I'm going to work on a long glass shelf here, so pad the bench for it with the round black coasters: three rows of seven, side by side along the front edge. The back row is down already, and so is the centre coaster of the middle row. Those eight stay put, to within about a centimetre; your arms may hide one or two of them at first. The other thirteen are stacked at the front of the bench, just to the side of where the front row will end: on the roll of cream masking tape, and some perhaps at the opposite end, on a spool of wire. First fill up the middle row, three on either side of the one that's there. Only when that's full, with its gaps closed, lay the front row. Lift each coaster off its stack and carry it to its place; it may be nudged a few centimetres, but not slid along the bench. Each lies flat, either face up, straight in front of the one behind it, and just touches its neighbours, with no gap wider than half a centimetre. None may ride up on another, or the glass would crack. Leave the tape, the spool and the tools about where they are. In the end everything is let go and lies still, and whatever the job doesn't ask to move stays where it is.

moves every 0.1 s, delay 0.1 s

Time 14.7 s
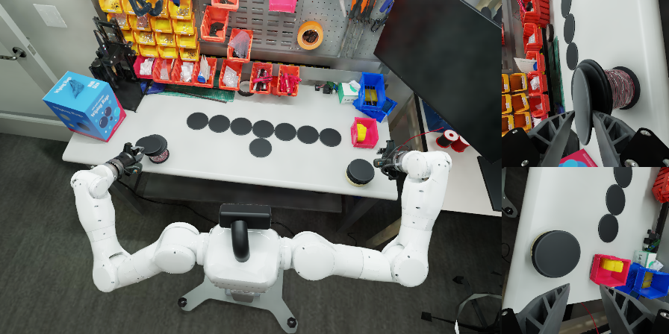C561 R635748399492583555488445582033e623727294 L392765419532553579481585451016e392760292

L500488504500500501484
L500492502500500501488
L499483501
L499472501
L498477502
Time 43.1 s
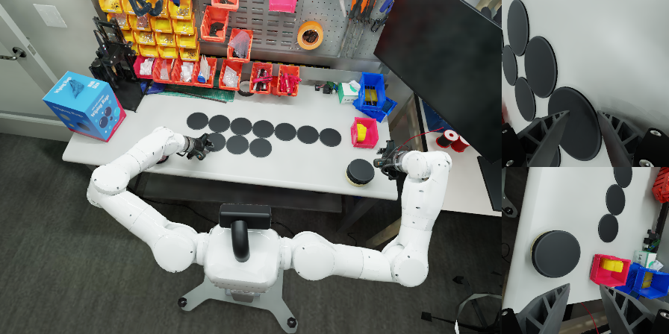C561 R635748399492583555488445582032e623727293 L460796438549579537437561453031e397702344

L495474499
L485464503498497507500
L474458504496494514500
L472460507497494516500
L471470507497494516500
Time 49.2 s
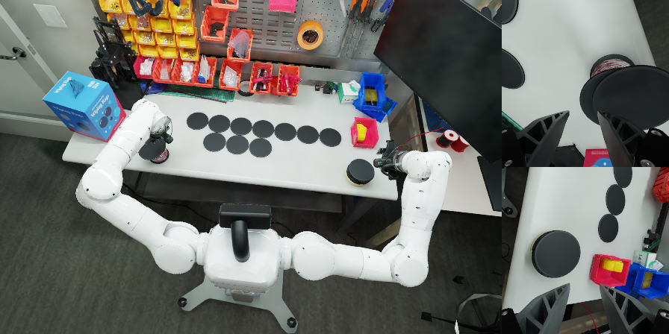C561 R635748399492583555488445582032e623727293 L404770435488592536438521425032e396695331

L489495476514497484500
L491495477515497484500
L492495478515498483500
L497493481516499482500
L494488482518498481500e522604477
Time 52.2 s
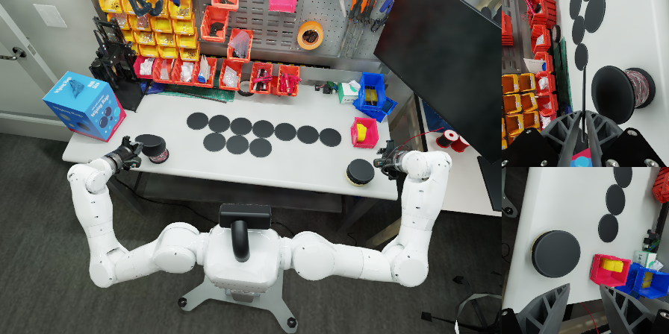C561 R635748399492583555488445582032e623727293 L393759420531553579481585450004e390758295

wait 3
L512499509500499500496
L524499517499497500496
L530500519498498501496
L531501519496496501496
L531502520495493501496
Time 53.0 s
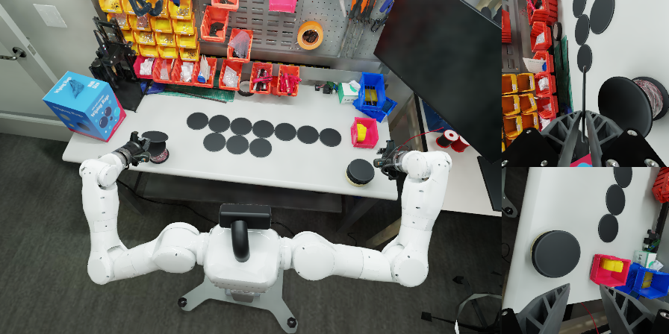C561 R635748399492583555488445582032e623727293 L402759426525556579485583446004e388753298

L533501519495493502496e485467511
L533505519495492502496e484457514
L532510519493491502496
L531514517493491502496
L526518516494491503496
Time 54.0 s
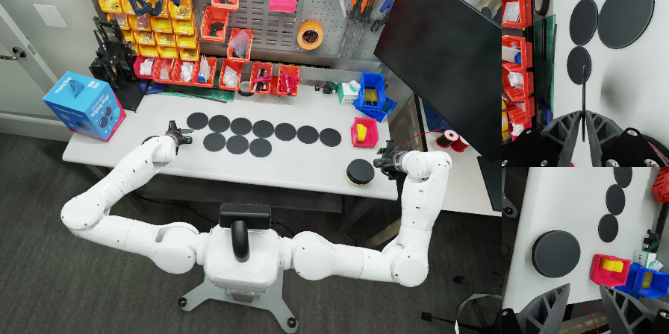C561 R635748399492583555488445582032e623727293 L429772443500569572502572431004e386705323

L516529510498498501496
L516525509
L508518503499500500514
L502512498499500500508
L499511495500500500515
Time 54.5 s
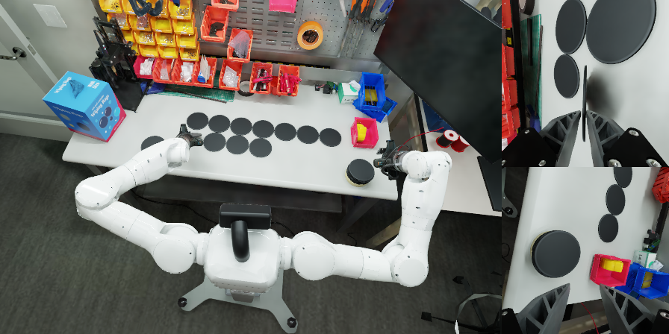C561 R635748399492583555488445582032e623727293 L434783445498571571502571429014e391703334

L500515492500500500508
L500520490499500500516
L500522491499500500511
L499515494500499500507
L499514495
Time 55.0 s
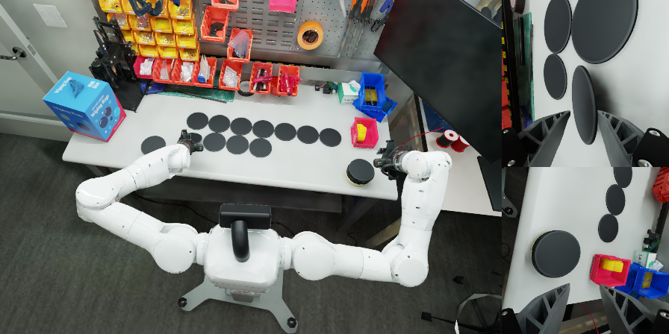C561 R635748399492583555488445582032e623727293 L434790442498571571503571429031e390706334

L500514496
L500515496
L500511497
L500508496
L500507496
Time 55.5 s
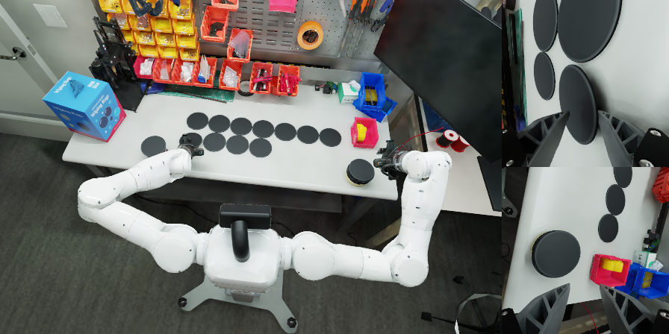C561 R635748399492583555488445582032e623727293 L434795441498570571503571430031e390707335

L500506496
L500505494494500500500
L500503493490500500500
L500500495490500500500
L499499498494500500500
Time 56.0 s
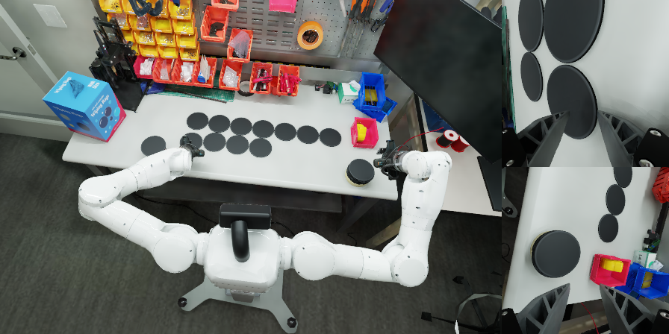C561 R635748399492583555488445582032e623727293 L435797438498578563503563422031e391706336

hold
hold
hold
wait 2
L496499498
L492497497
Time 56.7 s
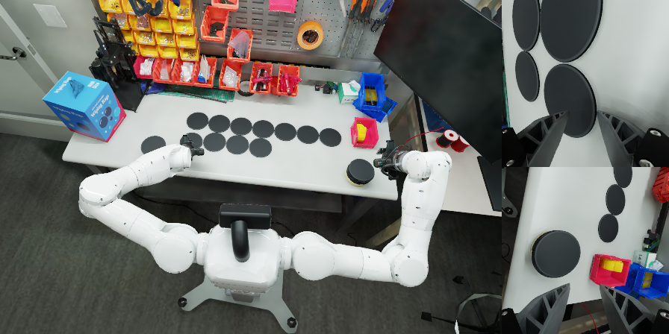C561 R635748399492583555488445582032e623727293 L434797438497579561502561421031e391704336

L493499499
L498502501
L500503502
L501503502
L500501503
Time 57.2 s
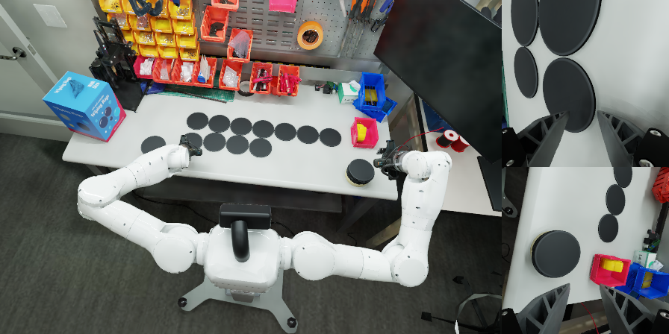C561 R635748399492583555488445582032e623727293 L432797438497579561503561421031e391704336

L500500504
L501500504
L501500504
L501500504
L500500504
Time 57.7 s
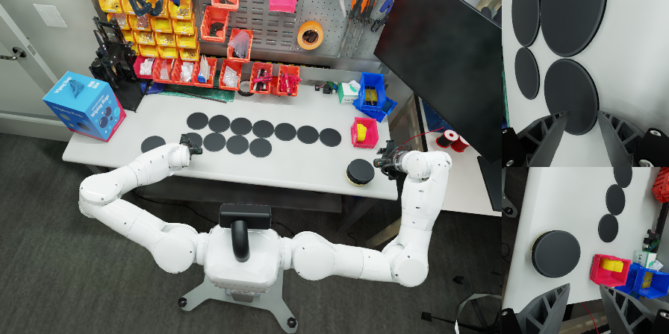C561 R635748399492583555488445582032e623727293 L432797440497579561503561421031e392704337

L501500504
L501500504
L501500504
L500500504
L500500505
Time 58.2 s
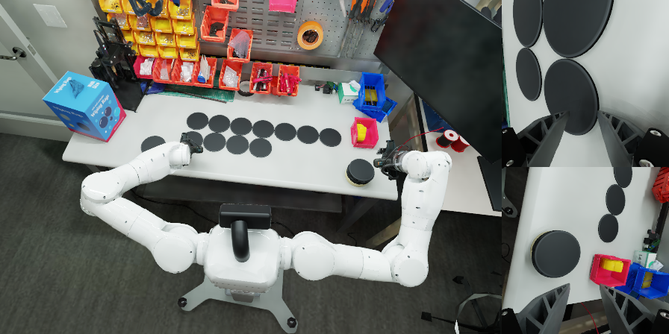C561 R635748399492583555488445582032e623727293 L433797441497579561503561421031e393704338

L501500505
L501500504
L501500504
L500500504
L500500504
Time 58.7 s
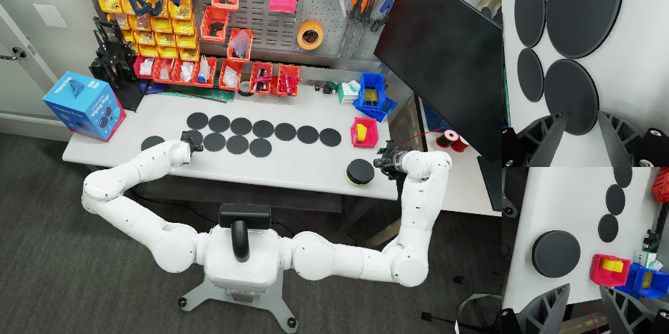C561 R635748399492583555488445582032e623727293 L433797443497579561503561421031e394703340

L500500502
hold
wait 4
L500496497
L500491494
L498482495
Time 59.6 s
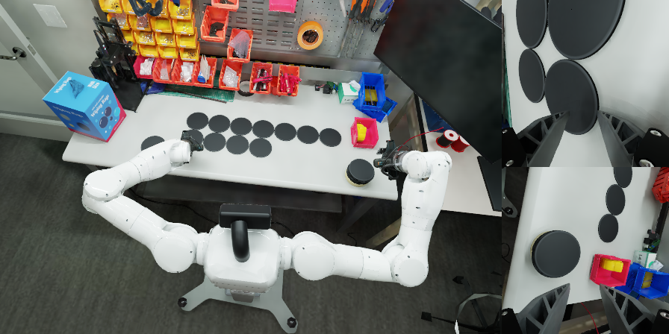C561 R635748399492583555488445582032e623727293 L433796443498579561503561421031e393703339

L497474497
L495468499501501500500
L493467499
L491467499500502500500
L491467499500504500500
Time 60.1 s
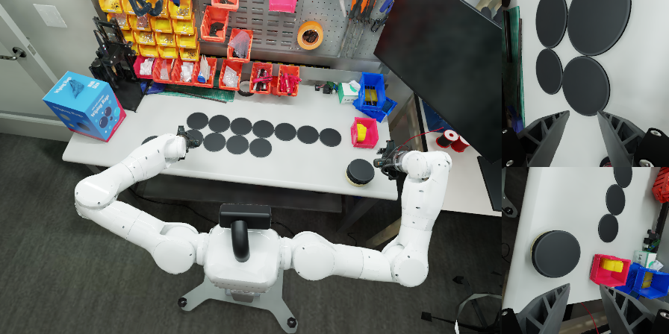C561 R635748399492583555488445582032e623726294 L431782441499580560500560420031e391700332

R498509507499500500500 L489467499500505500500
R496518513 L488467498499506500500
R495528516493500499500 L487467498499506500500e494503485
R495531517489499498500 L486467499499507500500e494505487
R494531519485499497500 L486468498499508499500
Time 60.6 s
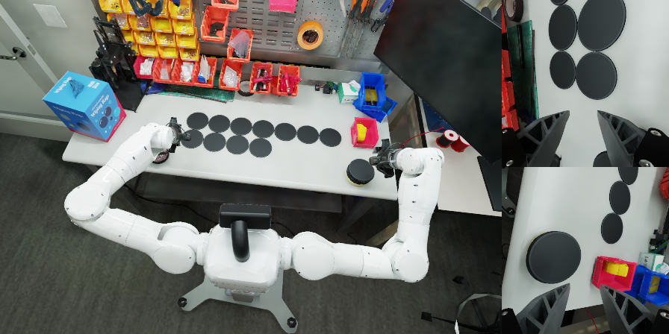C561 R633756406493587549487451586032e622723300 L426767439506582557490558419031e389699325

R495532518482500496500 L484467498499508500500
R494532518480500496500 L481470497499507500500
R494532518480500496500e481464554 L479471497499507500500
R496533516482500496500e477467552 L476476495499507500500
R503530514484500495500 L474478494499507500500
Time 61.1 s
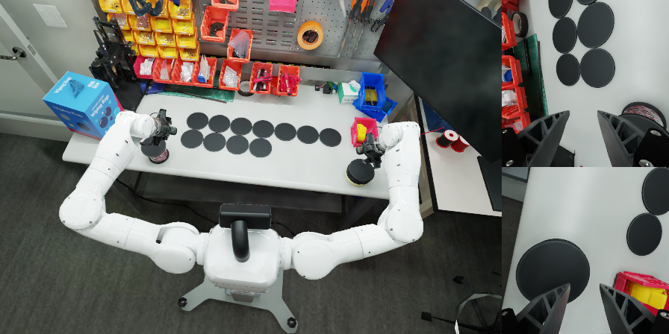C561 R630772415496598519485481597032e618712322 L417754437515584553477555420031e387700321

R502527510490500496500 L471483493499506500500
R501526506494501498500 L470485494499505500500
R501516502497501499500e492495511 L481492496
R500509500e494492505 L483495496
R503504499 L483497494500501500500
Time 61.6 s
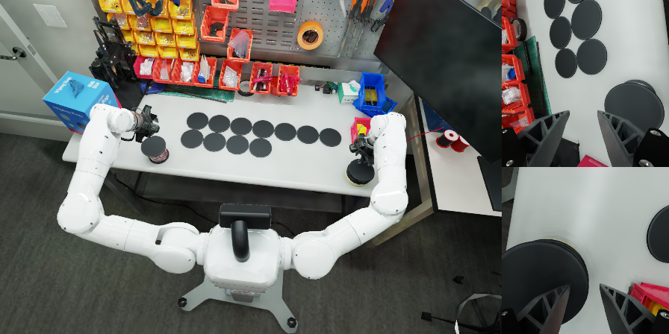C561 R630781418499600509485491598032e612707334 L407748434518585550470553421031e386701319

R501505500 L482497495500501499500
R499504500 L487498497
R499503500 L489499497
R500502499e497493502 L491500497500500500500
R500502499e496492502 L491500497
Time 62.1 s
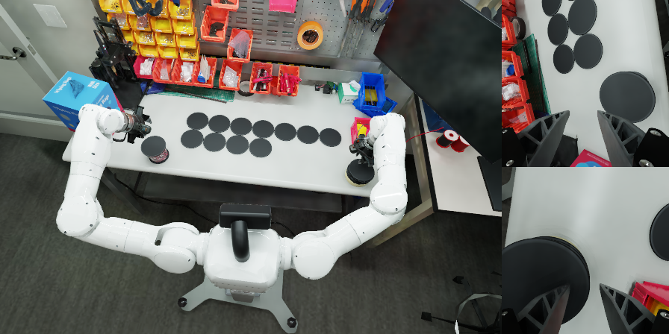C561 R630782418499600509485491598032e611706335 L400747433519585550469553421031e385702318

R500502499 L491500497
R500502499 L491500498
R500502499 L492501498
R500502499 L494501498
R500502499e497495502 L497501498
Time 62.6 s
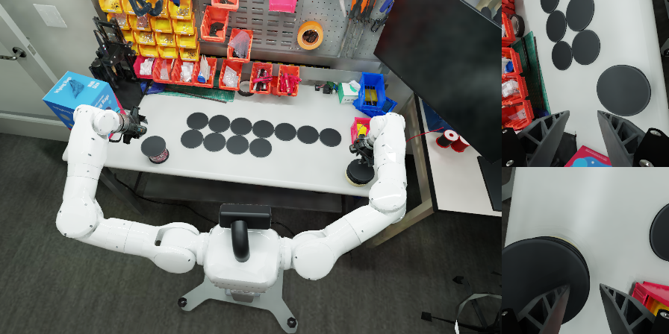C561 R630782418499600509485491598032e611704335 L397747432519585550469553421031e385703318

R500502499e497495502
R500502499
R500502499
R500502499
R500502499
R500502499
R500502499
R499497501
R499491503
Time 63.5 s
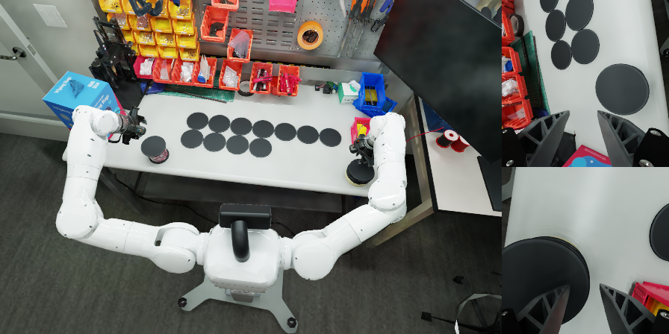C561 R630782418499600509485491598032e609703336 L396747432519585550469553421031e385704317

R498492509
R497497514
R497501513e485497517
R498501510e486496515
R503500507
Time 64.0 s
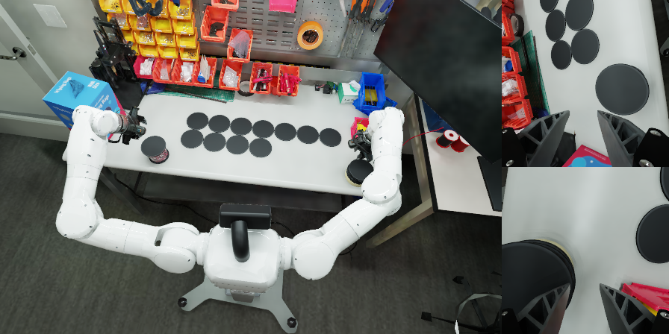C561 R629780423498600509484491598032e606702341 L396747432519585550470553421031e385704317

R501501507
R500503506
R499503506
R498502507
R498501504
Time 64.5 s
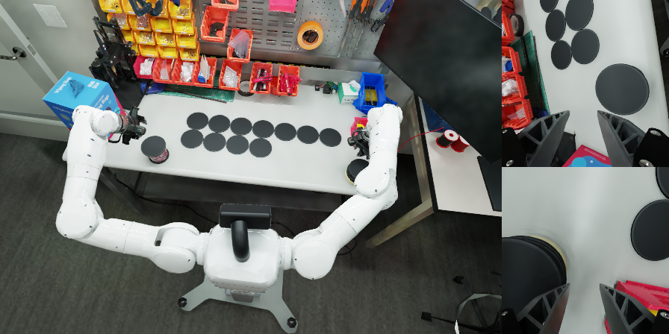C561 R629781427499600509485491598032e603703345 L396747432519585550470553421031e385704317

hold
hold
hold
R500504497
R500507495
R501505494
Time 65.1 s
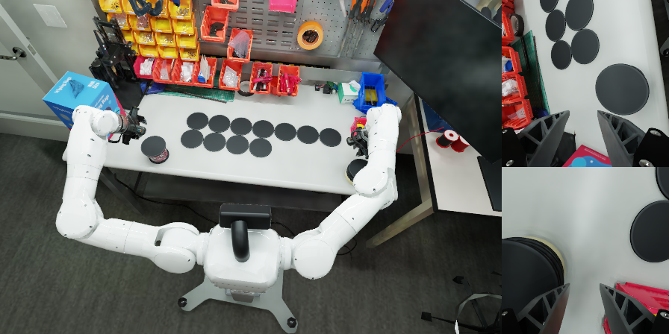C561 R629782426499600509484491598032e603703345 L396747432519585550470553421031e385704317

R501501494
R502499492
R503500489
R503500488e505489488
R503500487e504488488
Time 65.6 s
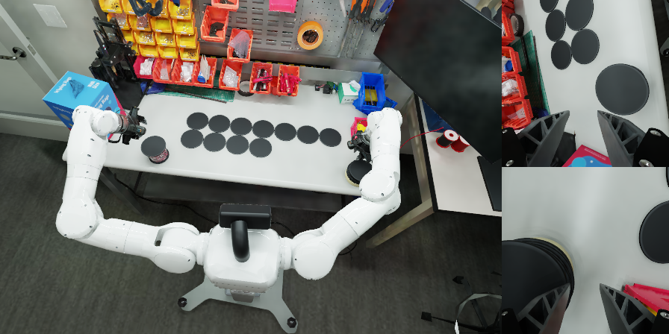C561 R629783422498600509485490598032e606701340 L396747432519585550470553421031e385704317

R505499485
R504499486
R502493492507500502500
R501486497514500503500
R501486487514500503500
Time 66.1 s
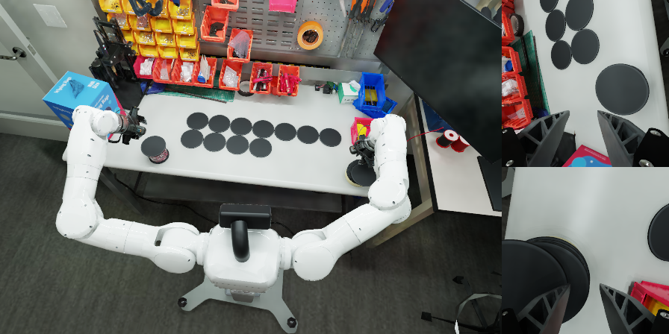C561 R631780417498598517485482597032e612701327 L396747432519585550470553421031e385704317

R501490477511500503500
R501493471513500504500e529536435
R501492469516499505500e527608437
R498491470520499506500
R490488477525499509500e488637456
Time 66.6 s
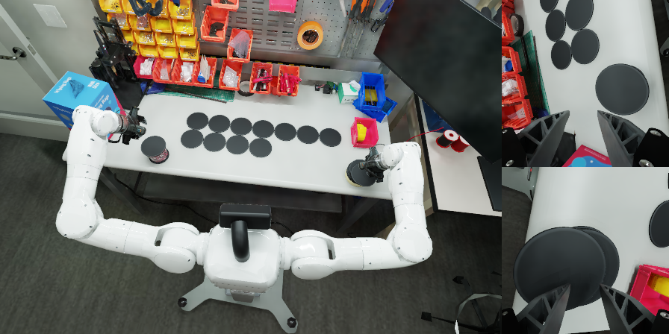C561 R634778402497594535483465592032e620722300 L396747432519585550470553421031e385704317

R499484471528501509500e474604451
R514489457525503506500e467579445
R516498454520503504500e465558448
R511504461515502503500
R504515479509501502500
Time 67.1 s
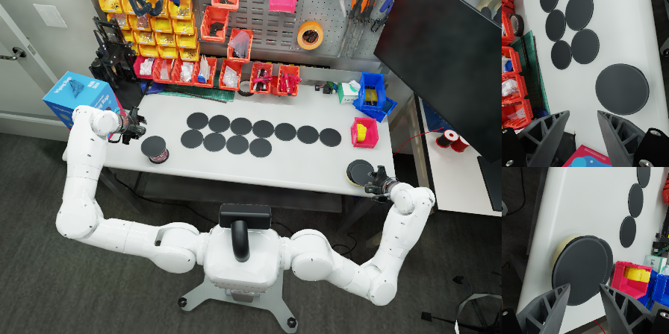C561 R635774387489574567487432572032e610760281 L396747432519585550470553421031e385704317

R502523492504501502500e486507476
R497521505e499493483
R497520509
R496515512
R497511511e506489496
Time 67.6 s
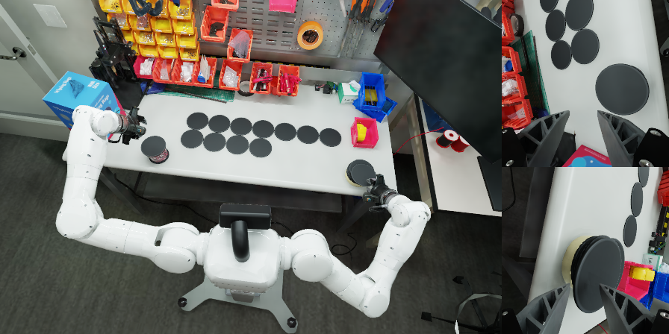C561 R635783389489571570488430570032e606763274 L396747432519585550470553421031e385704317

R498505507500500500494e506487493
R499505501499500499494
R500491500500500500490
R499478500500500500492
R500471504500500499489e512480501
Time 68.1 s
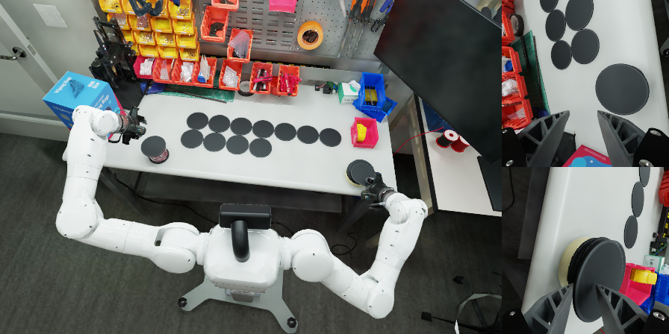C561 R634781390489571570489430570021e609759274 L396747432519585550470553421031e385704317

R499470507500500499493e514477503
R499474509500500499491
R499477511500500500494
R498482511500500500488
R499485511501500500491
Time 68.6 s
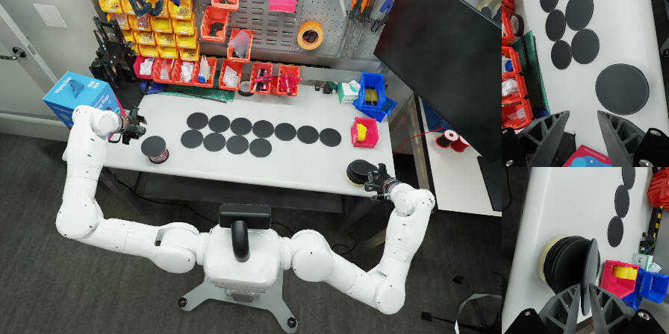C561 R633769395489571570489430570006e614751277 L396747432519585550470553421031e385704317

R499487506500500500495
R500487503e505489501
R500482501e505489502
R501479500
R501486501
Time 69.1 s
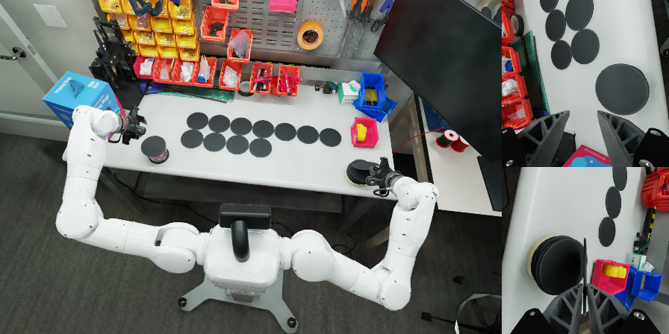C561 R633762396489571569489430571004e616747279 L396747432519585550470553421031e385704317

R501493502
hold
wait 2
R486499506
R472499512501498500497
R467500513500496499497
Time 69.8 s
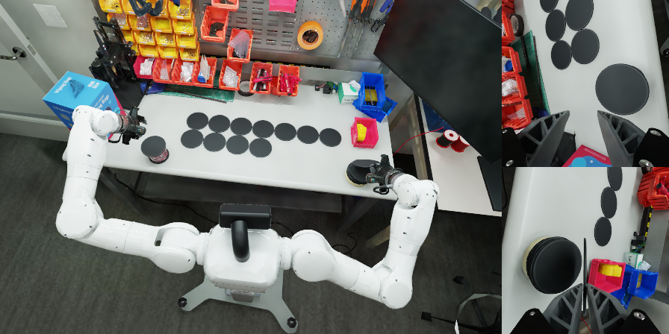C561 R627759399488571570488429570004e617745281 L396747432519585550470553421031e385704317

R467502512500496499497
R465502514500495500497
R464504513499494500497
R465505513499493499497
R464506513500491499497
